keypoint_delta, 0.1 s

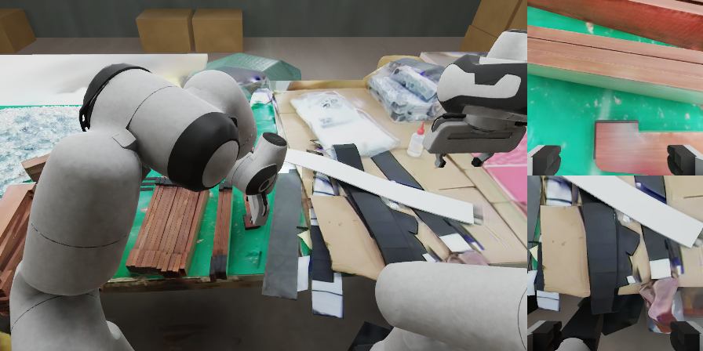R 464 434 565, -1 100 -3, 100 2 7, 78. L -30 716 677, -23 97 4, -19 -8 98, 78. Camera 800, 1 65 76, 100 -1 0

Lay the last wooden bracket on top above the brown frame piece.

R500500500 L486522502501501500501500500
